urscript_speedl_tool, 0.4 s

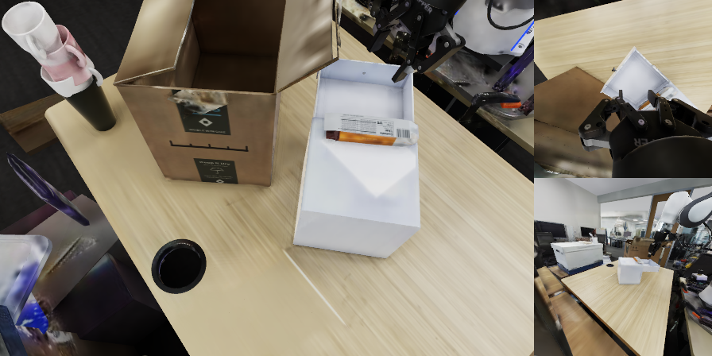R 179 400 400, -22 98 -2, 48 9 -88, 59. Camera 620, 0 89 45, 100 0 0

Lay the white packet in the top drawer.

speedl(in_tool([-0.052, 0.071, -0.005, 0.02, 0.06, 0.72]), a=5)
rq_move(88)
